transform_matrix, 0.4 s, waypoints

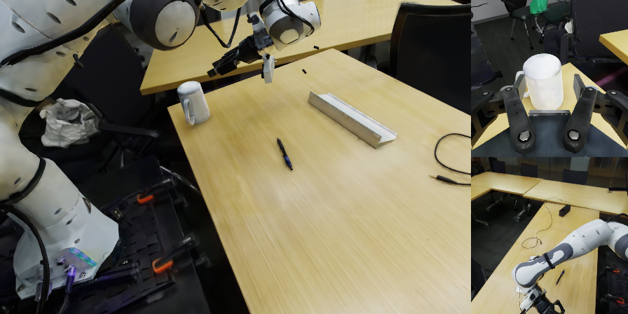R 476 358 166, -80 49 -35, 54 83 -8, 63. Camera 255 -492 556, 19 72 -66, 90 -40 -18
matrix: -0.255 0.544 -0.799 0.476 0.259 0.835 0.486 0.358 0.932 -0.083 -0.354 0.166; gripper: 0.063

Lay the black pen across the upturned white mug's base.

matrix: -0.234 0.736 -0.635 0.477 0.568 0.634 0.525 0.287 0.789 -0.238 -0.566 0.201; gripper: 0.042
